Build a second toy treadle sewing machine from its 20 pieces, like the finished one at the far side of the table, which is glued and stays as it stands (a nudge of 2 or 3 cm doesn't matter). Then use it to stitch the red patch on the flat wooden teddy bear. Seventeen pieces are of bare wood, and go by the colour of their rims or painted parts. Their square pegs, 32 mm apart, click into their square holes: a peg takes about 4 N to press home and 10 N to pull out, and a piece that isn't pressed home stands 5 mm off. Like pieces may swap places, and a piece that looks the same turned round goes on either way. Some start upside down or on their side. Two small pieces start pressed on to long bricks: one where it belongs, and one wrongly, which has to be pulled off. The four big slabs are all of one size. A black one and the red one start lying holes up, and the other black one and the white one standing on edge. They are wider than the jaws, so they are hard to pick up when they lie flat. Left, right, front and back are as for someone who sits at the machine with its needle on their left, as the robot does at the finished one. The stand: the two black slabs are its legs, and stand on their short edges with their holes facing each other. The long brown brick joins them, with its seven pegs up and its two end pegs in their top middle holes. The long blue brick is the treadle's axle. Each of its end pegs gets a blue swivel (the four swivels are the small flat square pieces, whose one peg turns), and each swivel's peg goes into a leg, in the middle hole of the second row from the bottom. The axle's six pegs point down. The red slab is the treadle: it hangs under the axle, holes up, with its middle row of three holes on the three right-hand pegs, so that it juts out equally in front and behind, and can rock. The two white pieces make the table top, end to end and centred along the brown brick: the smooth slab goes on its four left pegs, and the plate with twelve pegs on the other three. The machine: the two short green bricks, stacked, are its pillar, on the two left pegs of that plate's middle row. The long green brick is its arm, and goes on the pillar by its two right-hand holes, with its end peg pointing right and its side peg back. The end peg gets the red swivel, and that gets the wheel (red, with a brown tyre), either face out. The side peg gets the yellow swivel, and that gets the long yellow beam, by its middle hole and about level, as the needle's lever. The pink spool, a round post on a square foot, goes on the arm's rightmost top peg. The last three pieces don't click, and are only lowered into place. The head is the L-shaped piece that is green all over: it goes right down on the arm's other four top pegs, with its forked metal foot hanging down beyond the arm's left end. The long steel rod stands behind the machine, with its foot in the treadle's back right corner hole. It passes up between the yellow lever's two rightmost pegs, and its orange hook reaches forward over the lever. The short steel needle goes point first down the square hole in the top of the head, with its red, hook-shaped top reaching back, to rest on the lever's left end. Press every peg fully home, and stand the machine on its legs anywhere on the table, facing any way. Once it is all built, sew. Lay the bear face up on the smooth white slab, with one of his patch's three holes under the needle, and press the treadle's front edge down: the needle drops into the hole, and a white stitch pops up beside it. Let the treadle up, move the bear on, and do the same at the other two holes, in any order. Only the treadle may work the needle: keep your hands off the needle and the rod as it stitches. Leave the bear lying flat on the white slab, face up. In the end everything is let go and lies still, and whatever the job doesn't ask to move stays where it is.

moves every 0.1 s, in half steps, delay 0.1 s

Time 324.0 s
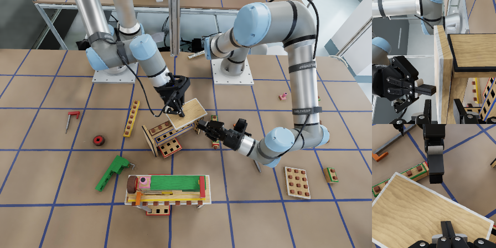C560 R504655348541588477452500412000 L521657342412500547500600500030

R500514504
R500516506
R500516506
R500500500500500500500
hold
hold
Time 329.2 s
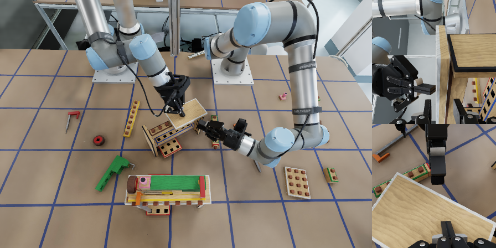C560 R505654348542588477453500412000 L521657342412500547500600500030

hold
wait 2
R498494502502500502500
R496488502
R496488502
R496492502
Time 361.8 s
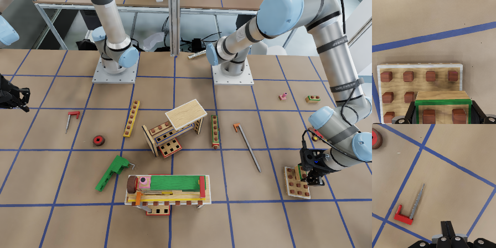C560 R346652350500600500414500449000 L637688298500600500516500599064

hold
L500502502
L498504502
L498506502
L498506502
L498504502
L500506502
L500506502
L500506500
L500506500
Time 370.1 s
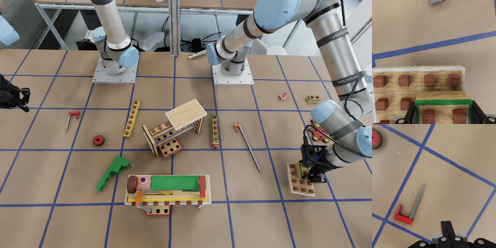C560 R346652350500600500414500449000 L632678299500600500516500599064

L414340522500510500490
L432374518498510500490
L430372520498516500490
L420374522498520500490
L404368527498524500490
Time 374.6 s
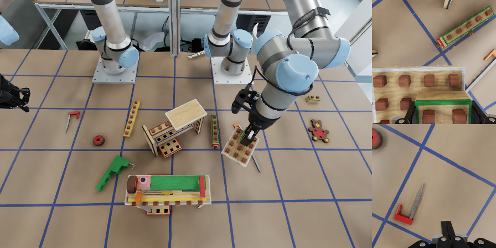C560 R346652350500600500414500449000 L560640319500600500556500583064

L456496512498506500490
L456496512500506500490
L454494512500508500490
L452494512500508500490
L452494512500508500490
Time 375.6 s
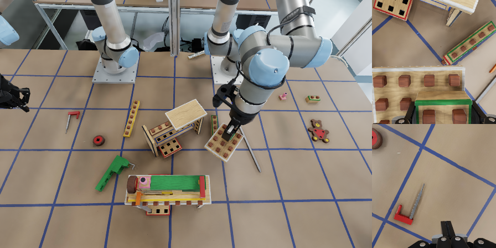C560 R346652350500600500414500449000 L547640323500600500563500578064

L456496512498506500490
L454494512498506500490
L454494512498508500490
L452494512500508500490
L452494512500508500490
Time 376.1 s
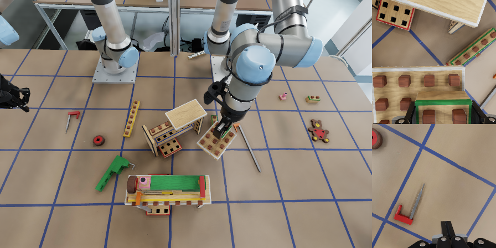C560 R346652350500600500414500449000 L540641324500600500566500575064

L456494510500508500490
L456496510500506500490
L456498510500506500490
L454498512498508500490
L454498512498508500490
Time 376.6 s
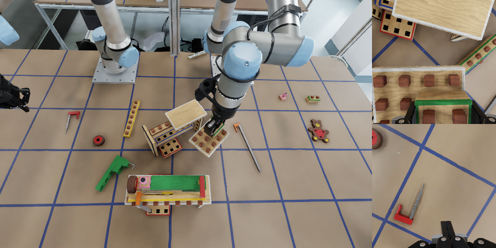C560 R346652350500600500414500449000 L533640326500600500568500573064

L452498512498508498490
L452498512498508498490
L452498512500508498490
L456498510500506500490
L456498510500506500490
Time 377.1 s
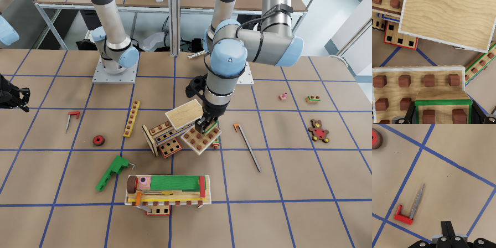C560 R346652350500600500414500449000 L526640328500600499571500570064

L456498510500506500490
L456498510500508500490
L454498510500508500490
L452498512500508500490
L452498512500508500490
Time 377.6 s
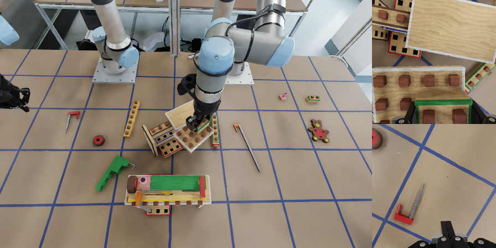C560 R346652350500600500414500449000 L519640330500600500574500567064

L452498512498508500490
L456498510498508500490
L456498510498508500490
L456496510498508500490
L454496510500506500490
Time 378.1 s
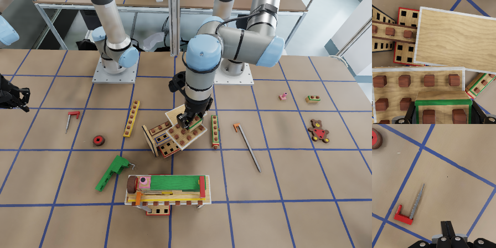C560 R346652350500600500414500449000 L512640332500600499577500564064

L454496510500506500490
L452498510500508500490
L452498512500508500490
L452498512500508500490
L456498510500508500490
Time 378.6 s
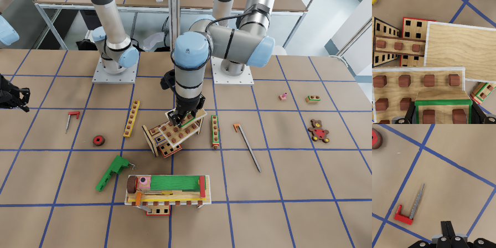C560 R346652350500600500414500449000 L505640334500600499579500561064

L456498510500506500490
L456498510498506500490
L454500512498506500490
L452500512498508500490
L452500510498508500490
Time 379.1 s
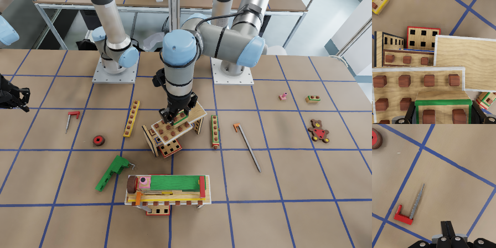C560 R346652350500600500414500449000 L499640336500600499581500558064

L454500510500508500490
L456500510500508500490
L458500510500506500490
L468498508
L472504506
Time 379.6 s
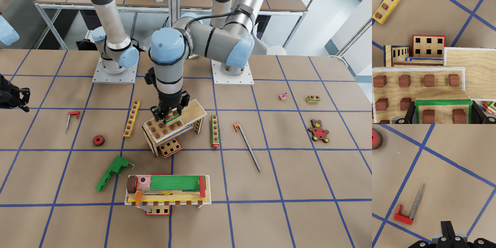C560 R346652350500600500414500449000 L492641338500600499584500555064

L476508504500504500490
L480512504
L482514504
L482514502
L484514502
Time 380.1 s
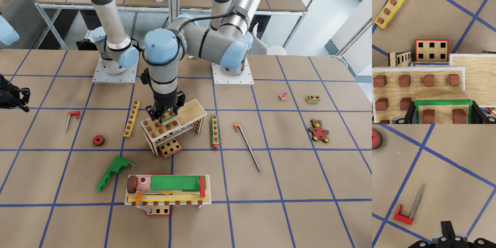C560 R346652350500600500414500449000 L489642338500600499584500554064

L486514504498502500490
L488514502
L488512502
L490510502
L492510502500502500490
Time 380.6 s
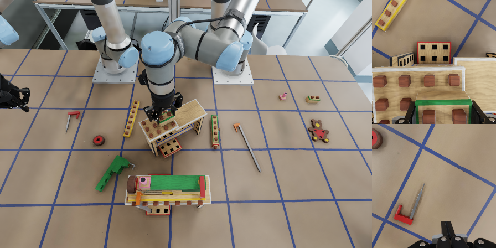C560 R346652350500600500414500449000 L487644339500600499585501553064

L492508502
L494508502
L494506502
L494506500
L494506500
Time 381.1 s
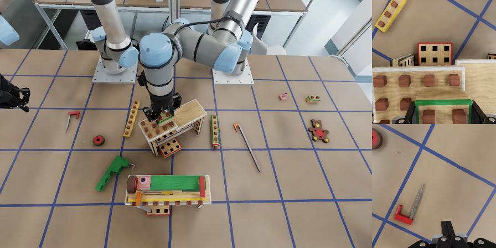C560 R346652350500600500414500449000 L486645339500600499585500552064

L492506500
L492506500
L492506502
L494506502500502500490
L494506502
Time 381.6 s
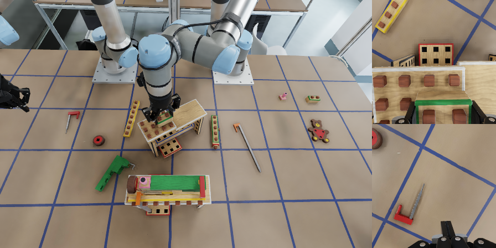C560 R346652350500600500414500449000 L485646339500600499585500552064

L494506502
L494504500
L496504500
hold
hold
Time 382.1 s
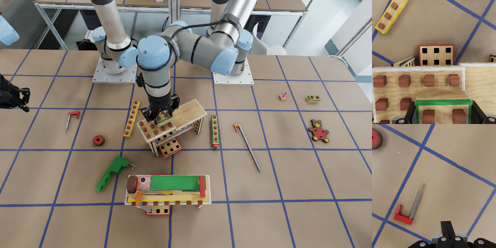C560 R346652350500600500414500449000 L484647340500600499586500552064

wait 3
L500502500
L500504500
L500506500
L500506500
L500506500
L500506500
L500506500
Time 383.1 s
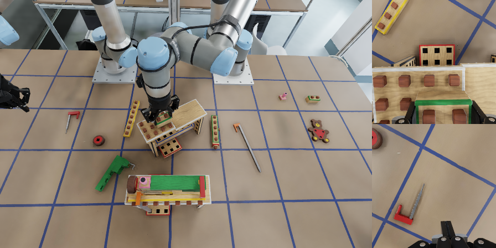C560 R346652350500600500414500449000 L484648339500600499586500551064

L500506500
L500506500
L500506500
L500506500
L500506500
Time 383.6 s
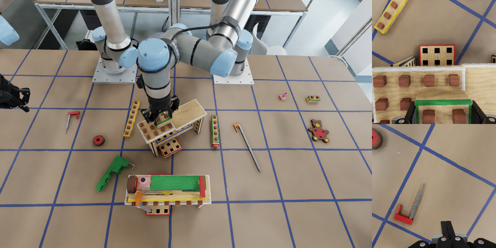C560 R346652350500600500414500449000 L484649339500600499586500551064

L500506500
L500504500
hold
hold
hold
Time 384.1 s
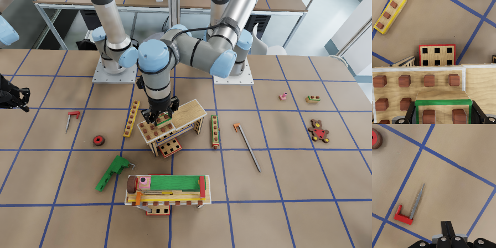C560 R346652350500600500414500449000 L484650339500600499586500551064

hold
L500502500
L500504500
L500506500
L500508500
L500508500
L500508500
L500506500
L500506500
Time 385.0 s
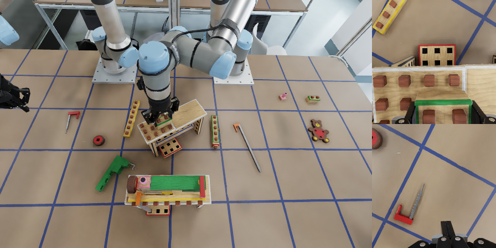C560 R346652350500600500414500449000 L484651339500600499586500551064

L500508500
L500506500
L500506500
L500506500
L500506500
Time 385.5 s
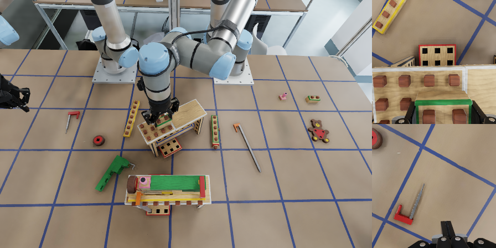C560 R346652350500600500414500449000 L484652339500600499586500551064

L500508500
L500510500
L500508500
L500510500
L500510500
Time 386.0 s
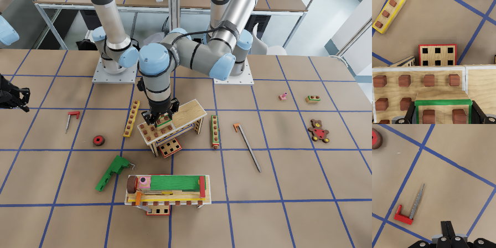C560 R346652350500600500414500449000 L484652339500600499586501551064

L500508500
L500508500
L500504500
L500504500
L502504500
L502504502
L502504502
L502504502
L500500500
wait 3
L500500500500500500524
